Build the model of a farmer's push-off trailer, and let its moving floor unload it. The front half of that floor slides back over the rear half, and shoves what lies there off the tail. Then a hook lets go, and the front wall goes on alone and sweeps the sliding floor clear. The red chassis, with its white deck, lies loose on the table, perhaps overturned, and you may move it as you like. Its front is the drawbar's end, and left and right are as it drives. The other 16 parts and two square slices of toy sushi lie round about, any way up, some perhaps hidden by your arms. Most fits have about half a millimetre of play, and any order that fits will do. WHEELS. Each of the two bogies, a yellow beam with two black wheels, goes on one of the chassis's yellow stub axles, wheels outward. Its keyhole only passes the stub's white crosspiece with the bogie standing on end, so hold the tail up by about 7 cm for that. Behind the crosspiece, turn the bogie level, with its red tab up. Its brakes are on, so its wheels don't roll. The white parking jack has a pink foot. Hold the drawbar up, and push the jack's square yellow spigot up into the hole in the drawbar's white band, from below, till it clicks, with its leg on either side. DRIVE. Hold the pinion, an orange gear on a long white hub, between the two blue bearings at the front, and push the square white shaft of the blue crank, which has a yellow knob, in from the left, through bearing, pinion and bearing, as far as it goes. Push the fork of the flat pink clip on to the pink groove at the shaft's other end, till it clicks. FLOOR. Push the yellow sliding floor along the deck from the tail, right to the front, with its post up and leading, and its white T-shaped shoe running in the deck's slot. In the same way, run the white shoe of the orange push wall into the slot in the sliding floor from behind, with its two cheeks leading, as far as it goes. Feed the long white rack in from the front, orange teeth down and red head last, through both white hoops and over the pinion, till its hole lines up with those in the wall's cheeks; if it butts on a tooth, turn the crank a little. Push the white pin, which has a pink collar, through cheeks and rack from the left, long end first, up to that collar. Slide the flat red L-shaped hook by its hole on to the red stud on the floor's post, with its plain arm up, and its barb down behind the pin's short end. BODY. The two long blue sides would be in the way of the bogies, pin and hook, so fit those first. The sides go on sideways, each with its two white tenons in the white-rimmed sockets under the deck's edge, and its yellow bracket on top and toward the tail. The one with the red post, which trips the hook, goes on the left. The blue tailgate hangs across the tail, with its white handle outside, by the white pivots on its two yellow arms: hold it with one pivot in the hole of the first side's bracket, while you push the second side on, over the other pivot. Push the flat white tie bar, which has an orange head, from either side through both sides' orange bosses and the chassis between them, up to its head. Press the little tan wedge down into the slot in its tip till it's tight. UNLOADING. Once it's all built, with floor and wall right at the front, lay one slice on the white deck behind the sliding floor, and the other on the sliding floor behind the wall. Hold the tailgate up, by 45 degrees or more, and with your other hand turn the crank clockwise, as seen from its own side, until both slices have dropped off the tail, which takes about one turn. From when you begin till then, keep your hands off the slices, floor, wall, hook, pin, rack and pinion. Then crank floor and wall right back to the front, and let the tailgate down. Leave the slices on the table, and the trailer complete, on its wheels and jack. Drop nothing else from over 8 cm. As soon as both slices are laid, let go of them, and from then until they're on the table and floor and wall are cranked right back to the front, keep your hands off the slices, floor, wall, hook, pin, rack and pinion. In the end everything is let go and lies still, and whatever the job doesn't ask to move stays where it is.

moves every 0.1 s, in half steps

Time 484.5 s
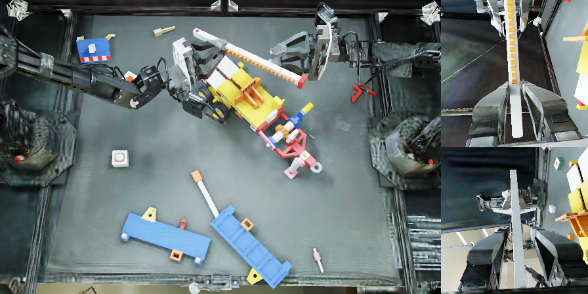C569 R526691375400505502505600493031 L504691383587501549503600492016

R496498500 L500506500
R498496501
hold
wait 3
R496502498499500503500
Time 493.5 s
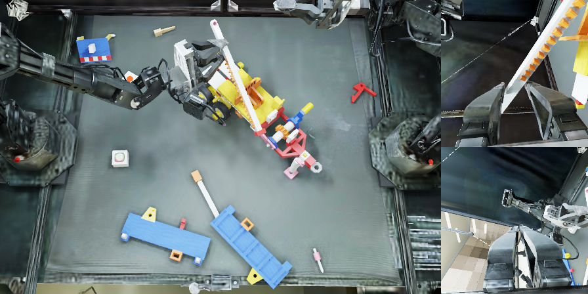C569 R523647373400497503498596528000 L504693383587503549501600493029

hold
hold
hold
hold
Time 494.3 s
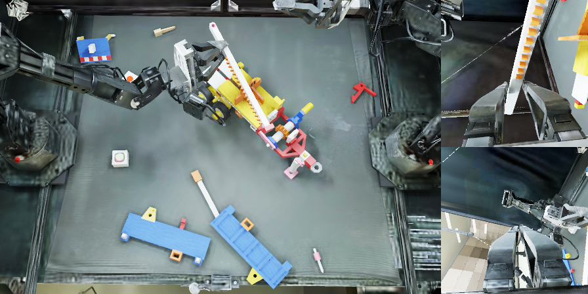C569 R522647374400497503498596528000 L504693383587503549501600493020

hold
hold
L500498500500500500495
L500498500501500497505
hold
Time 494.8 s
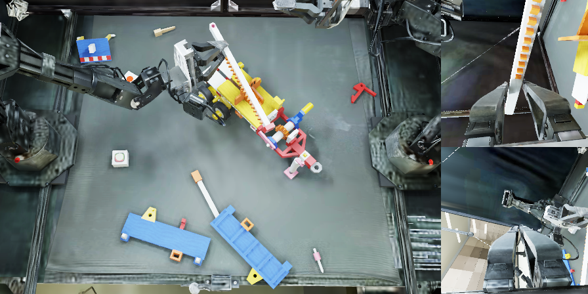C569 R522647374400497503498596528000 L504693383587502549502600493020

hold
hold
L502504499498500501490
hold
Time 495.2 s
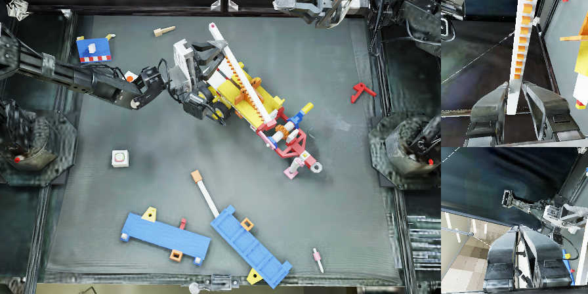C569 R522647374400497503498596528000 L504692383587502549502600493017

L500502500500500500482
L500502500500500500484
L500502500500500500484
L500502500500500500484
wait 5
R501510497497504499532
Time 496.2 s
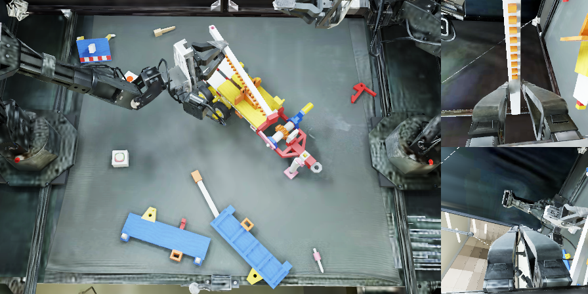C569 R522647374400497503498596528004 L504692383587501549502600493016

R500520493496506500532
R503536489492512498523
R504548484487514498505
R504560479485518498500
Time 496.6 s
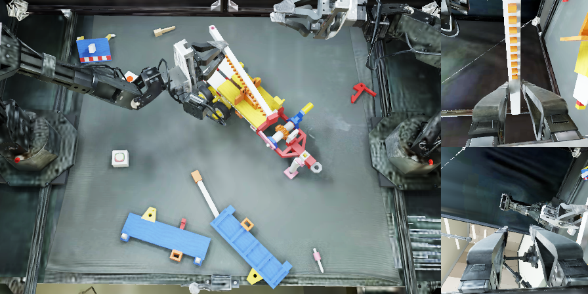C569 R522652372401497511500597526031 L504692383587501549502600493016

R506570478483522499500
R506568478481522500500
R506562483480518498500
R506554487478516499500
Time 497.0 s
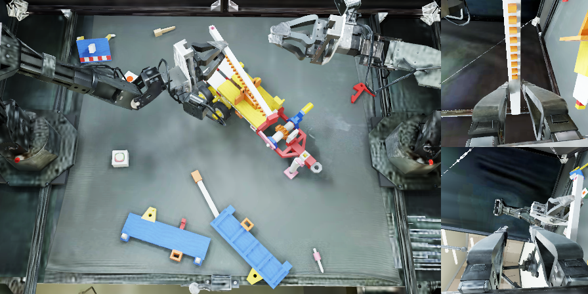C569 R522661368403498522503598521031 L504692383587502549502600493016

R507552489480514498500
R507542491483510499500
R506546490481512500500
R507546491486514499500
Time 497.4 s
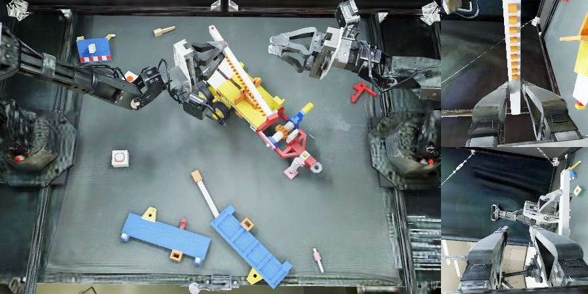C569 R522666366404500529504599514031 L504692383587502549502600493016

R504566484483518499500
R506568487483520499500
R508578481480524498500
R509580483482526497500
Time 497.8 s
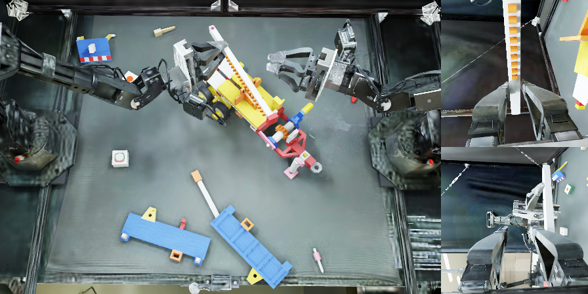C569 R522676362408503540505600503031 L504692383587502549502600493016

R509574483485522495500
R506566490488520496500
R504556495492516495500
R502548496495514496500
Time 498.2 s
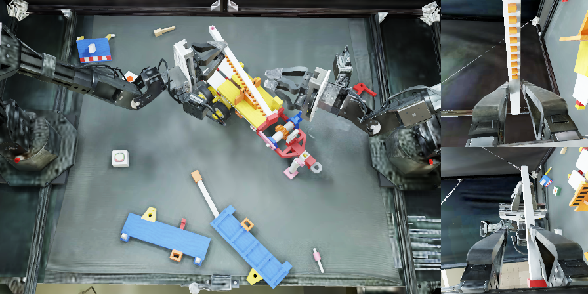C569 R522686359414508550506600495031 L504692383587502549502600493016

R503538498496510498500
R504526500497506499500
R500514504
R496508509
